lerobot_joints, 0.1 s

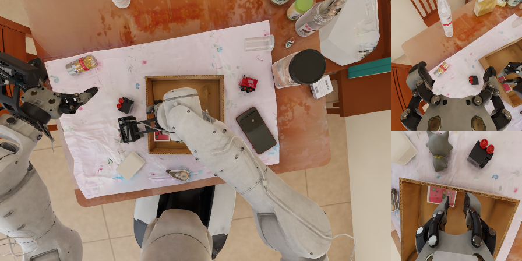R joints -23 -96 11 -52 -44 -53 53, 381 164 66, -17 42 -89, 93 37 0, 34. L joints 87 -74 -112 -118 58 -25 -64, 459 353 213, 79 -19 -58, -25 -97 -3, 120. Camera 444 44 706, -13 -2 -99, 18 -98 0
{"right_j1.pos": -23.5, "right_j2.pos": -96.0, "right_j3.pos": 11.3, "right_j4.pos": -52.2, "right_j5.pos": -44.0, "right_j6.pos": -52.9, "right_j7.pos": 53.2, "right_grip.pos": 28, "left_j1.pos": 87.4, "left_j2.pos": -74.2, "left_j3.pos": -112.1, "left_j4.pos": -118.0, "left_j5.pos": 58.2, "left_j6.pos": -24.9, "left_j7.pos": -64.4, "left_grip.pos": 100}

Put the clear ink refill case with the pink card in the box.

{"right_j1.pos": -19.1, "right_j2.pos": -101.9, "right_j3.pos": 3.3, "right_j4.pos": -38.9, "right_j5.pos": -46.8, "right_j6.pos": -57.4, "right_j7.pos": 39.8, "right_grip.pos": 13, "left_j1.pos": 87.4, "left_j2.pos": -74.2, "left_j3.pos": -112.1, "left_j4.pos": -118.0, "left_j5.pos": 58.2, "left_j6.pos": -24.9, "left_j7.pos": -64.4, "left_grip.pos": 100}
